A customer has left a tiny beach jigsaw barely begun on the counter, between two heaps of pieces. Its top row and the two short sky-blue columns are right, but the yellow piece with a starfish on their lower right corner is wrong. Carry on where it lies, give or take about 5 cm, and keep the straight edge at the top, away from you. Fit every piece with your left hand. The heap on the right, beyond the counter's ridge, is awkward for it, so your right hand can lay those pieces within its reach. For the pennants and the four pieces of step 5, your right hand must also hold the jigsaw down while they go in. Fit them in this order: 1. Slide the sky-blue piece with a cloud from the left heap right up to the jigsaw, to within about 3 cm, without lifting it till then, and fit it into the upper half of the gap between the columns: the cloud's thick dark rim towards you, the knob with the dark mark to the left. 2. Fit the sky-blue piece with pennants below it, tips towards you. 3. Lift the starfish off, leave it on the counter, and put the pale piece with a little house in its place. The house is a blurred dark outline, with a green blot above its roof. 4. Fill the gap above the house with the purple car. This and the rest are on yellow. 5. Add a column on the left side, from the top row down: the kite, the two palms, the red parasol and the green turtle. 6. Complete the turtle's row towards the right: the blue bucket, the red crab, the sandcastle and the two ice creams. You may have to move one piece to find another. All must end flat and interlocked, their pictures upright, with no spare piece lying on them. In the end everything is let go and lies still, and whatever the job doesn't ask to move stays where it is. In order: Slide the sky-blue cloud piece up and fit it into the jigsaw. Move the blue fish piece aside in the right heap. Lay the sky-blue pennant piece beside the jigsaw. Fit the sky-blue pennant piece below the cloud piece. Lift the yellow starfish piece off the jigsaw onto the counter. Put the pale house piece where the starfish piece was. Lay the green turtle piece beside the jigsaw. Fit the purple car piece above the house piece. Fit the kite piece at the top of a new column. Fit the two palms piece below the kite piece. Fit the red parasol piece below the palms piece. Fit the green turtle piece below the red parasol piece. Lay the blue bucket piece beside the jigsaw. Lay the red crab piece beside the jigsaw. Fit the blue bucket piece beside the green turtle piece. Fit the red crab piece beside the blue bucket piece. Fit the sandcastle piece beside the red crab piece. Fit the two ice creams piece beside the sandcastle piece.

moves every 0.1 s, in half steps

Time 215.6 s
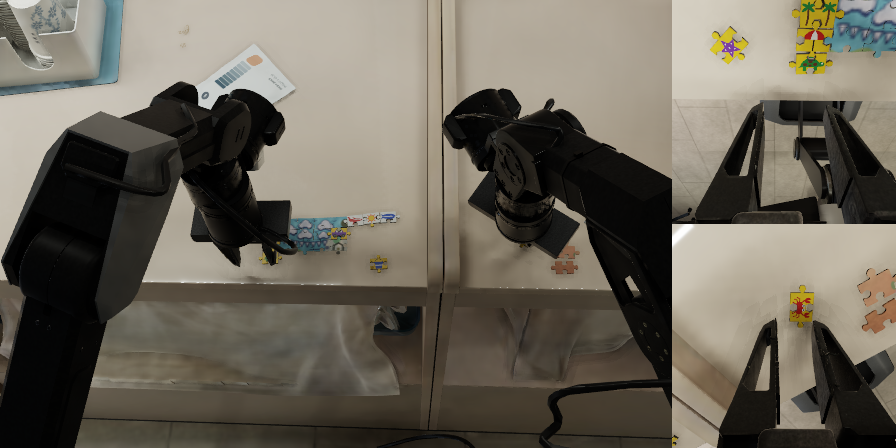C563 R538709351513598516578501437018 L461705344501600491600499496033

R502506498
R502506498
R502504498
R502504498
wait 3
L521500507506500502489
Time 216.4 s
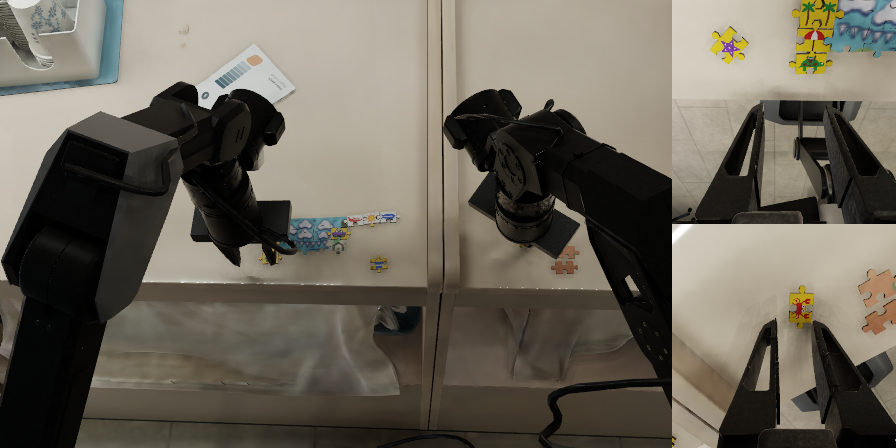C563 R538709351512598516578500437018 L461705344500600491600499496031

L541500511512498503489
L579504514520498505494
L608504518528500504500
L621506511528502500500
L623506505528500496500
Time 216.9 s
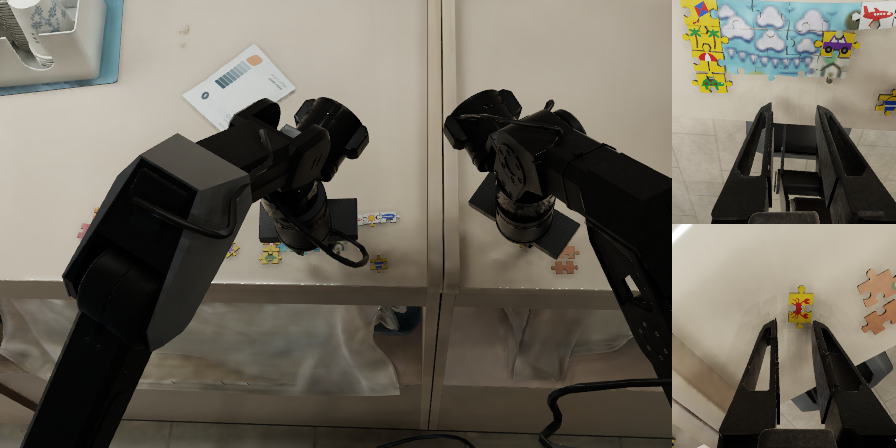C563 R538709350512598516578500437018 L481705347498600509600502501023

L600506503524500494500
L582504498518500495500
L546512495508500497500
L523520490
L511524489
